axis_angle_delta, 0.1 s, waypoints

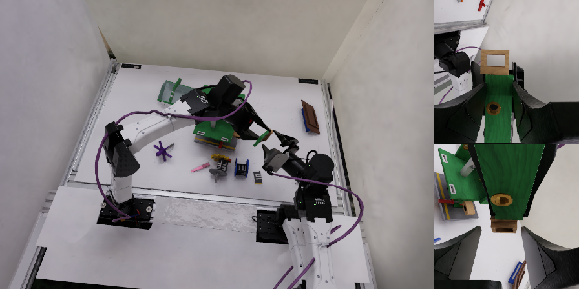R 217 -198 272, 69 72 -6, 52 -43 74, 60. L 229 -171 294, 5 -82 -57, 51 -47 72, 38. Camera -161 -50 922, 47 3 -88, 10 -99 2

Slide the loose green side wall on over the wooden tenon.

right position: 1.4 0.3 0.1; rotation: 0.02 -0.71 -0.70 2.7; gripper: 6.0
left position: 0.0 0.1 0.0; rotation: 0.69 0.53 -0.49 0.4; gripper: 0.0
